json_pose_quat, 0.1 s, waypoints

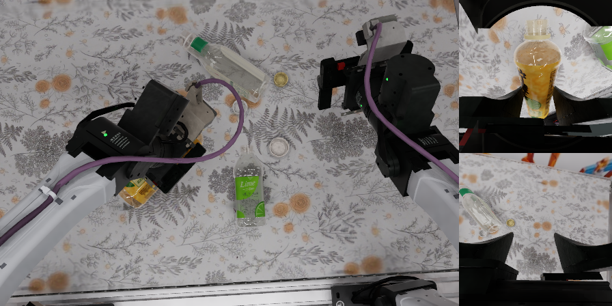R 424 -253 128, 85 12 -51, 16 -99 3, 94. L 286 97 81, 19 -19 -96, -74 -68 -1, 62. Camera 166 -17 777, 18 -2 -98, -7 -100 1
{"right": {"position": [0.424, -0.253, 0.128], "rotation": [0.027, -0.865, -0.075, -0.495], "gripper": 0.094}, "left": {"position": [0.286, 0.097, 0.081], "rotation": [0.048, 0.907, -0.398, 0.124], "gripper": 0.062}}

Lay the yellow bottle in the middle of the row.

{"right": {"position": [0.471, -0.159, 0.124], "rotation": [0.086, -0.862, -0.244, -0.435]}, "left": {"position": [0.255, 0.066, 0.064], "rotation": [0.040, 0.987, -0.084, 0.130], "gripper": 0.056}}
